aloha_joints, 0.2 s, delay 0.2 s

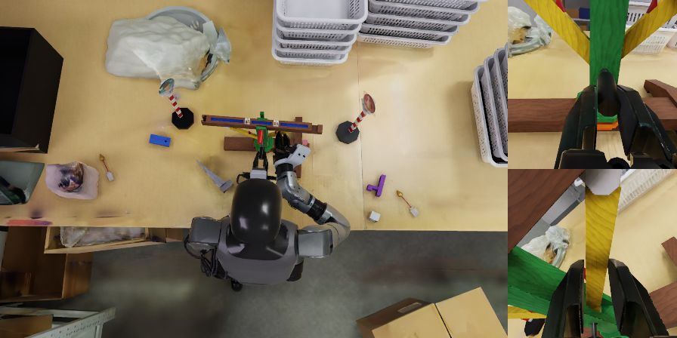R joints -32 -28 46 -29 64 -15 -56, 324 -42 162, 97 15 -20, -2 -75 -66, 17. L joints -10 11 -52 -10 -4 -3 54, 274 15 97, 100 0 -3, 1 -100 6, 15. Camera -48 9 1340, 21 2 -98, 10 -100 0
[-0.172, 0.197, -0.901, -0.181, -0.073, -0.054, 0.944, 0.18, -0.567, -0.495, 0.811, -0.497, 1.110, -0.259, -0.975, 0.21]

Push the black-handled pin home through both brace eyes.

[-0.177, 0.200, -0.896, -0.177, -0.075, -0.055, 0.936, 0.15, -0.567, -0.494, 0.811, -0.497, 1.111, -0.259, -0.975, 0.42]
